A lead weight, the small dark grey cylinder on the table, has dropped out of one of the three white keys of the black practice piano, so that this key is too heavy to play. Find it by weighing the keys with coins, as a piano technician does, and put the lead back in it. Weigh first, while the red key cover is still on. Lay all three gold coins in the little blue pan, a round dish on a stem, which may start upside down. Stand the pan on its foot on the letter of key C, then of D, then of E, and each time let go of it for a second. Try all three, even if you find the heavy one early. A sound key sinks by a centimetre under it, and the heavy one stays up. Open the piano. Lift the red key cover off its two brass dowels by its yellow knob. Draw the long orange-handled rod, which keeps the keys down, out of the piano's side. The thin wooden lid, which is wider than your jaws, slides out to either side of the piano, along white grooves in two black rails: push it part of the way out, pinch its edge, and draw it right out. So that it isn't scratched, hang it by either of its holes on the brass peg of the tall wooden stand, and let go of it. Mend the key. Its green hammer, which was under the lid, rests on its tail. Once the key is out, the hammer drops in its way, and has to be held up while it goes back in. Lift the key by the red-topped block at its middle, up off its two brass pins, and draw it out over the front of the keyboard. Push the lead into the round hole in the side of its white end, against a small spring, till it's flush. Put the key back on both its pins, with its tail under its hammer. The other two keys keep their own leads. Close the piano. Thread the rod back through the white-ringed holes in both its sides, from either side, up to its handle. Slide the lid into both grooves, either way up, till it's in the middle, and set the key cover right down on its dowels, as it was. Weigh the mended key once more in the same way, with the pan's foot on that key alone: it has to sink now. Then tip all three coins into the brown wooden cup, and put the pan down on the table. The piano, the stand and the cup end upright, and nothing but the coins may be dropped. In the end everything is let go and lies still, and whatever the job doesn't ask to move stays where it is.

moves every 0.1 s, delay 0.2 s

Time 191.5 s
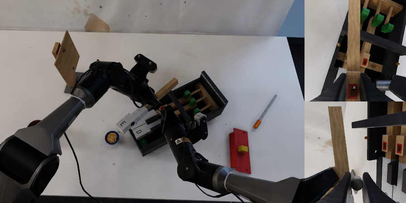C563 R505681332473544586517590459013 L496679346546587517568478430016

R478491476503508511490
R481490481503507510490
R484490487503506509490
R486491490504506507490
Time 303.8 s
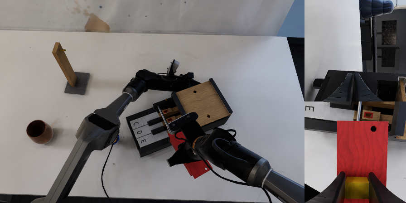C563 R522685306485595527588500548026 L544706372597523501523403490000

L496492505502497500500
L495492508502497500500
L493492510502496500500
L492492512502495500500
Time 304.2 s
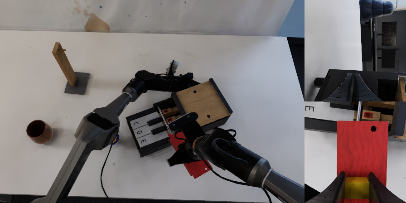C563 R522685306485595527588500548026 L543706372597523502524403491000

L491492514502495500500
L490492515503494500500
L491492514503495500500
L492492513503495500500
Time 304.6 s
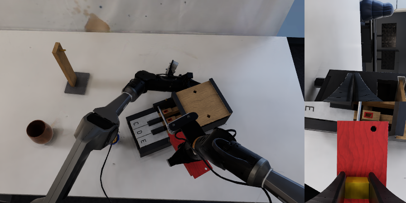C563 R522685306485595527588500548026 L543706373597523504524403492000

L493492511503496500500
L494492510503497500500
L494493509503497500500
L494492509503497500500
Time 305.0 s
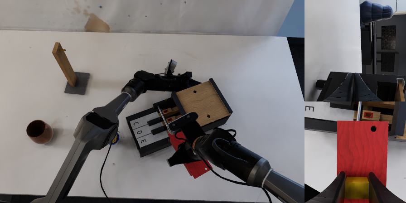C563 R522685306485595527588500548026 L542706374597523505523403492000

L494492509503497500500
L494493509503497501500
L494493509502497501500
L494493509502497500500
